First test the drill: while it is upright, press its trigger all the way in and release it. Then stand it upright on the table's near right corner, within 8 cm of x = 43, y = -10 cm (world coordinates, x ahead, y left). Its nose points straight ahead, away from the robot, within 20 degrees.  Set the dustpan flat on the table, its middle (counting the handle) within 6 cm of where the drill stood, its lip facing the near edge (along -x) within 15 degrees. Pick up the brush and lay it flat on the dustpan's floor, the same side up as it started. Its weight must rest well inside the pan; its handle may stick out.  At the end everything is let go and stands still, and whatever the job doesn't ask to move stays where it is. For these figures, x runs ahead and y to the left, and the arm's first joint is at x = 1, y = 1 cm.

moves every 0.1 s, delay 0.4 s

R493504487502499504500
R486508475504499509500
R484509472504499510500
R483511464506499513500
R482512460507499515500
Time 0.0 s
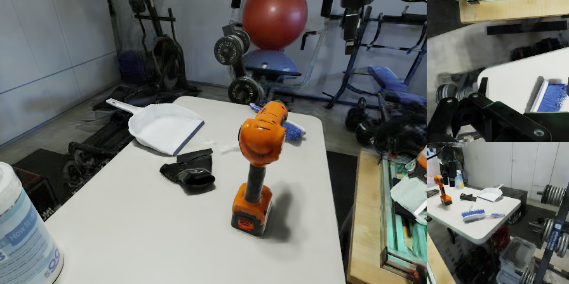C534 R603540429525597499447512416087e683473359

R481514456508499517500
R487512465506500514500
R488512465506500515500
R485513464506499516500
R481515459507499517500
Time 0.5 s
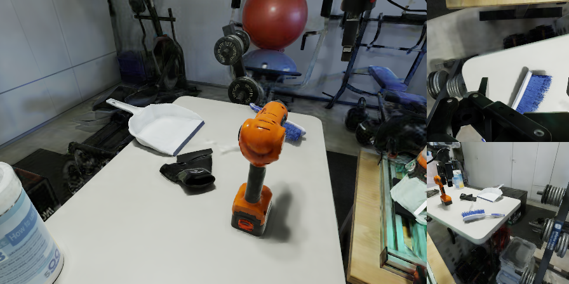C534 R596543419514599504448511415087e689476355

R486512467506500514500
R487512467506500514500
R485512466506500516500
R481514461506499517500
R486511469505500514500
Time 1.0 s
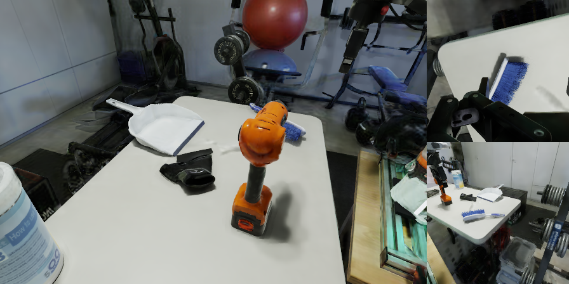C534 R589547406498599511449509414087e700482350

R487511469505499514500
R484511467505499515500
R481513462506499517500
R486511470505500514500
R487511470505500515500
